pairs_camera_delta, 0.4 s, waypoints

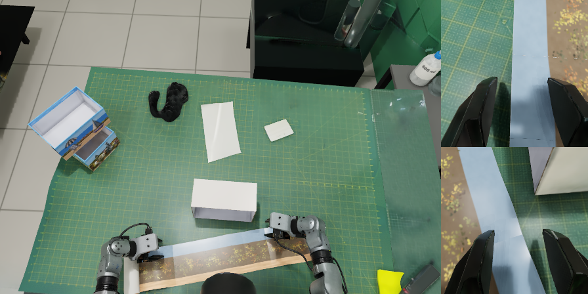R 160 274 1118, -71 21 67, 16 -88 45, 39. L -198 335 1086, 68 22 70, 18 87 -45, 43. Camera 1151, 2 -44 -90

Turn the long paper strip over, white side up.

R: position x=-3 y=+7 z=+13 rotation rx=-0.3 ry=+0.7 rz=-0.2 grip=+1 | L: position x=+3 y=+1 z=+12 rotation rx=+1.1 ry=-0.2 rz=+0.1 grip=-1
